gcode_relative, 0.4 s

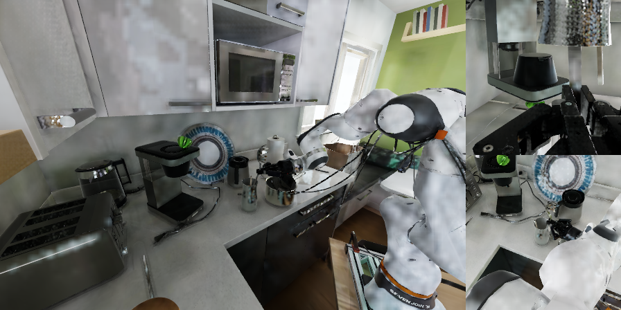R 533 -166 208, 77 63 -7, -64 77 0, 12. Camera 344 536 564, 40 -84 -35, -90 -43 0

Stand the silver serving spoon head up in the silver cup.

G91 G1 X0.0 Y0.0 Z-0.7 A0.0 B-0.6 C0.0 S35.7
